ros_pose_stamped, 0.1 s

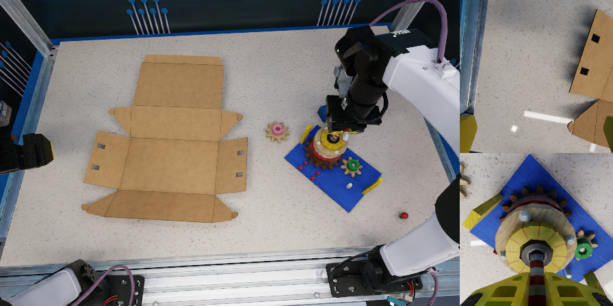R 308 -255 127, 0 0 -100, -10 -100 0, 10. L 246 415 191, 34 6 -94, 18 -98 0, 92. Camera -1 6 696, 42 -1 -91, -5 -100 -1
right_pose: {position: {x: 0.3078, y: -0.2551, z: 0.1273}, orientation: {x: -0.999, y: 0.050, z: 0.001, w: 0.002}}
right_gripper: {position: 0.0100}
left_pose: {position: {x: 0.2457, y: 0.4155, z: 0.1906}, orientation: {x: -0.981, y: -0.086, z: -0.173, w: 0.017}}
left_gripper: {position: 0.0924}

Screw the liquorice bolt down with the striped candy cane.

right_pose: {position: {x: 0.3087, y: -0.2542, z: 0.1140}, orientation: {x: -0.999, y: 0.050, z: 0.002, w: 0.002}}
right_gripper: {position: 0.0000}
left_gripper: {position: 0.0930}
